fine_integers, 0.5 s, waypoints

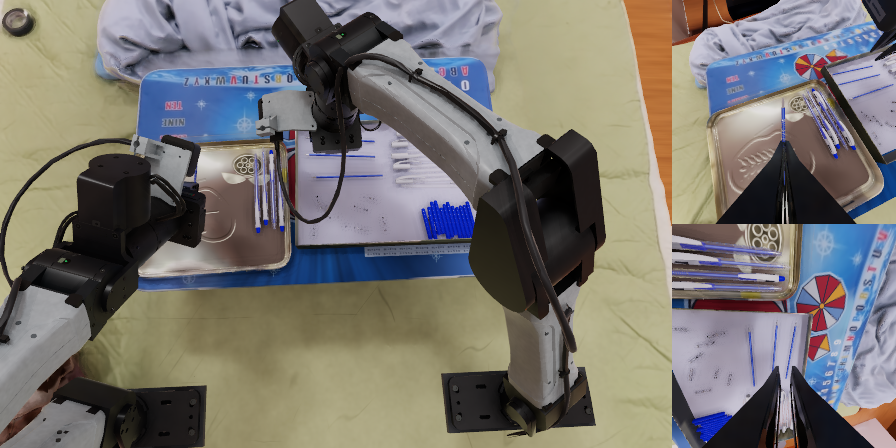R 392 -19 80, 19 7 -98, 98 6 19, 14. L 303 178 90, 67 -23 -71, -32 -95 0, 2. Camera 51 3 715, 30 -4 -95, -5 -100 3
39193,-1886,8029,20789,22138,2714,1364,30283,17833,9044,27541,-4474,11420,152

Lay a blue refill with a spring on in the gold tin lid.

39619,-2139,4029,22740,21408,871,1324,28815,21228,7695,30113,-1494,7742,0
